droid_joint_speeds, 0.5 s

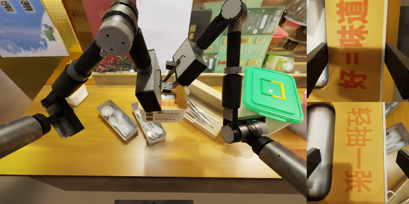R joints 155 -104 -89 -75 36 133 -49, 547 -46 354, -8 53 -84, 100 0 -10, 70. L joints -147 -105 149 -105 -52 118 -4, 459 -20 352, 9 -25 -96, -100 1 -9, 45. Torso joints 555. Base. Head 0 50. Camera 146 -1 734, 64 0 -77, 0 -100 0

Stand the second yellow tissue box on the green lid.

[0.00, 0.00, 0.00, 0.00, 0.00, -0.01, 0.00, 0.99, 0.00, 0.00, 0.00, 0.00, 0.00, 0.00, 0.00, 1.00, 0.000, 0.000, 0.000, 0.000, 0.00, 0.00]
